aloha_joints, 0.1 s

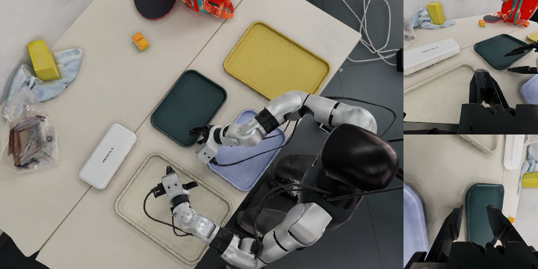R joints -80 -9 76 24 21 53 4, 370 70 26, 63 29 -72, 76 -5 65, 43. L joints -26 47 0 11 -33 26 -35, 370 203 81, 75 -53 -40, -55 -83 6, 0. Camera 193 290 1217, 14 -19 -97, -82 -57 0
[-0.451, 0.819, -0.001, 0.190, -0.584, 0.450, -0.615, 0.00, -1.392, -0.155, 1.333, 0.426, 0.371, 0.923, 0.072, 0.53]

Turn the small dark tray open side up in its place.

[-0.451, 0.819, -0.001, 0.190, -0.584, 0.450, -0.615, 0.00, -1.426, -0.239, 1.361, 0.183, 0.419, 1.058, 0.128, 0.54]
